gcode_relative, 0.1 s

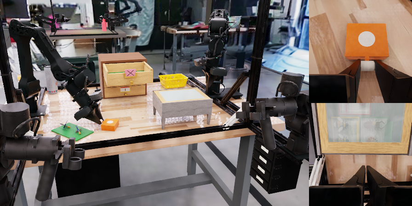R -226 -311 155, 1 13 -99, 100 -5 0, 0. L -201 162 28, -24 -53 -81, -91 42 -1, 20. Camera -1255 228 503, 90 -26 -36, -27 -96 0

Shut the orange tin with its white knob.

T2 G91 G1 X0.0 Y0.0 Z0.0 A0.0 B0.0 C0.0 S15.6
